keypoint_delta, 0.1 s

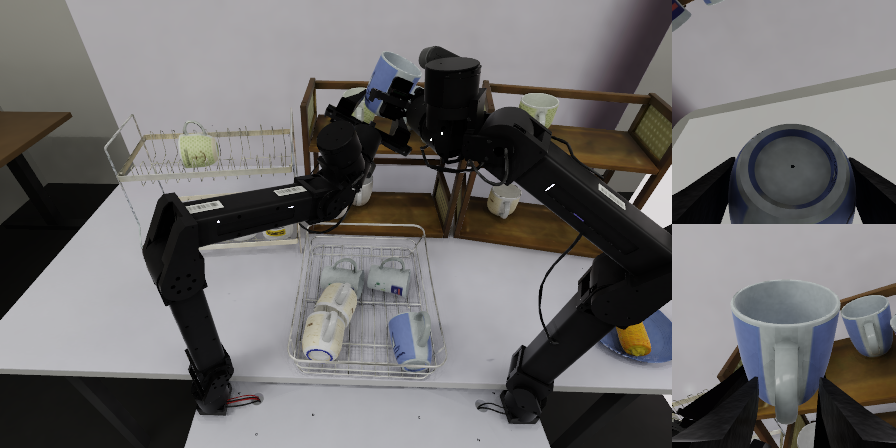R 115 234 607, -18 9 98, 91 39 13, 38. L 86 271 682, 36 -36 86, -89 -41 20, 71. Camera 704, 0 65 76, 100 0 0

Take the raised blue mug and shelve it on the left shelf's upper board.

R500499500532513505464483496 L500500500536516492464484508
